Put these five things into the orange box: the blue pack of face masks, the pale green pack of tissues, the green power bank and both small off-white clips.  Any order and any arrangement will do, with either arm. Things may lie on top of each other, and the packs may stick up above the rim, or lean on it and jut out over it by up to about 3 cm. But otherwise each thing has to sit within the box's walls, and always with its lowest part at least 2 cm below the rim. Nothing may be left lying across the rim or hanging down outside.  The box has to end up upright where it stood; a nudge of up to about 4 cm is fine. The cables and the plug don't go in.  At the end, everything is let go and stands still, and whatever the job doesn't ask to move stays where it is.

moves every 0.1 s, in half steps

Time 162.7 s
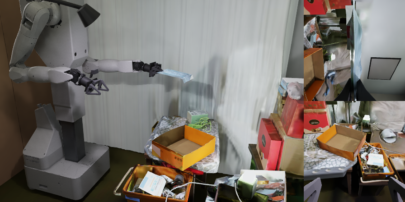C520 R429629644587536465463498407089e283617707 L519622734580506440505400496006e372627799 E500547

L481496522 B517489500
L483496523 B517489500
L482496522 B517489500
L481498522 B517490500
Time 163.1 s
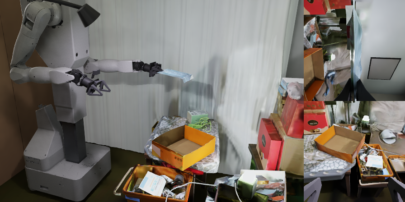C520 R432629640587536465463498407089e286617703 L519621734580506440505400496006e371627798 E500547

L481498522 B517490500
L481498522 B517490500
L482496522 B518489500
L482496522 B518489500
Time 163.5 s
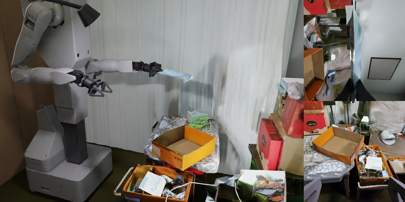C520 R436629636587536465463498407089e289617699 L519622734580507440505400496006e371627797 E500547

L482496522 B518489500
L481496522 B518489500
L480496520 B517490500
L480496520 B517490500
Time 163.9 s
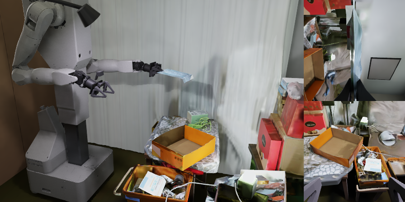C520 R439629632587536465463498407089e293617695 L519622734580506440505400496006e371626795 E500547

L482498522 B517490500
L482496522 B517489500
L481496522e477494507 B517489500
L480496520e476494505 B517489500
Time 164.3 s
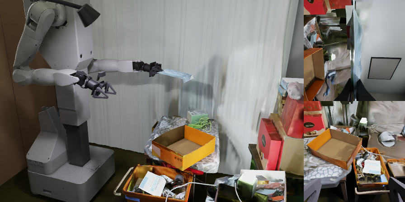C520 R442629628587536465463498407089e296617691 L519622735580507440505400496006e370626794 E500547

L482498520 B517489500
L481498518 B517490500
L479496518 B518490500
L480494520 B518490500
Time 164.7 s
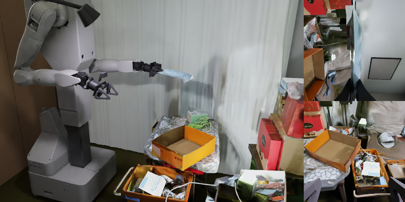C520 R445629624587536465463498407089e299617688 L519622734580507440505400496006e370625792 E500547

L480496520 B518490500
L482498520 B518489500
L482496520 B517489500
L480496520 B517489500
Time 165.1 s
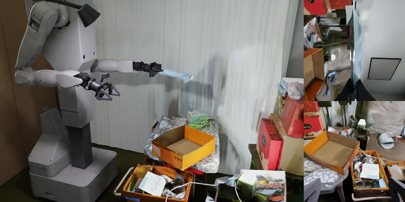C520 R449629621587536465463498407089e302617684 L519622734580507440505400496006e369624790 E500547

L480494520 B517489500
L481496522 B517490500
L482496520 B517490500
L482496520 B517490500
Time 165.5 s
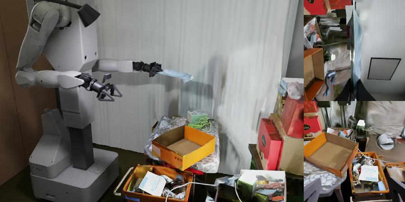C520 R452629617587536465463498407089e305617680 L519622734580507440505400496006e369623789 E500547

L482496520 B517489500
L481496522 B518489500
L481496522 B518489500
L480496520 B518489500
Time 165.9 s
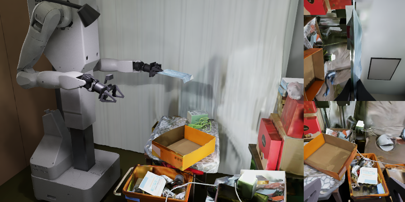C520 R455629613587536465463498407089e309617676 L519622734580507440505400496006e369622787 E500547

L482496520 B518490500
L482496520 B517490500
L482496520 B517490500
L480496520 B517489500
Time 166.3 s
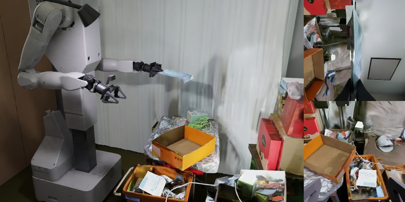C520 R458629609587536465463498407089e312617672 L519622734580506440505400496006e368621785 E500547

L480496520 B517489500
L482496520 B517489500
L482494520 B517489500
L482494520 B517490500
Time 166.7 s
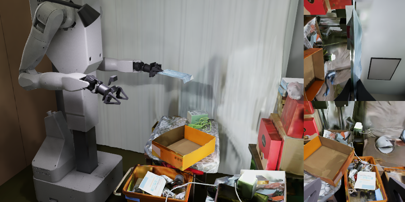C520 R461629605587536465463498407089e315617668 L519622734580506440505400496006e368619784 E500547

L480494520e478488504 B518490500
L480496520e479488501 B518490500
L482496520 B518489500
L481496518 B517489500
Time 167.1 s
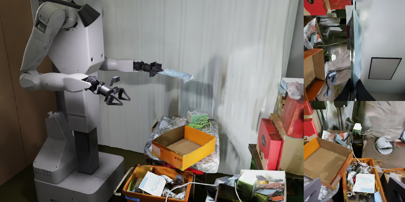C520 R465629601587536465463498407089e318617665 L519622734580507440505400495006e368618782 E500547

L478498517 B517489500
L480496520 B517490500
L480496520 B517490500
L482496520 B517490500
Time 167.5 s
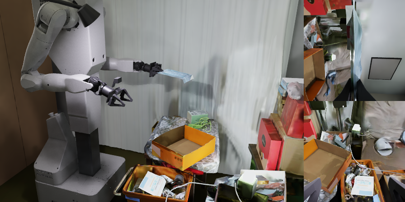C520 R467629598587536465463498407089e321617661 L519622734580507440505400495006e368616780 E500547

L481496518 B517489500
L481496518 B518489500
L479496518 B518489500
L480494520 B518489500
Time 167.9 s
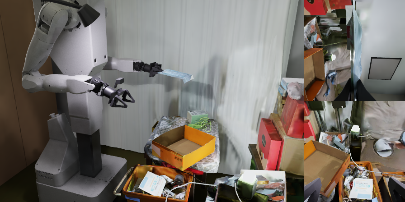C520 R471629594587536465463498407089e325617657 L519622734580507440505400495006e367614777 E500547

L482496520 B517490500
L481496518 B517490500
L481496518 B517490500
L480494520 B517490500
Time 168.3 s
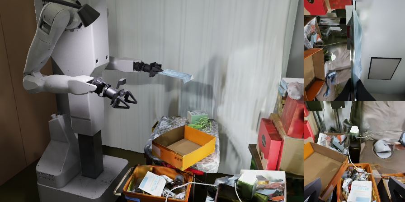C520 R474629590587536465463498407089e328617653 L519622734580507440505400496006e367612775 E500547

L480496520 B517489500
L481496518 B517489500
L481496518 B517489500
L482496520 B518489500
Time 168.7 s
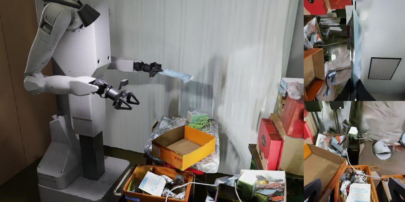C520 R477629586587536465463498407089e331617649 L519622734580507440505400496006e367610773 E500547

L480496520 B518490500
L479496518 B518490500
L481494518 B517490500
L481494518 B517489500
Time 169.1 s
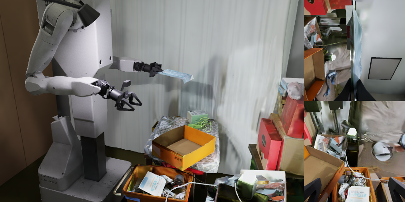C520 R481629582587536465463498407089e334617645 L519622734580507440505400496006e368607770 E500547

L482496520 B517489500
L481496518 B517489500
L482496520 B518489500
L481496518 B518490500
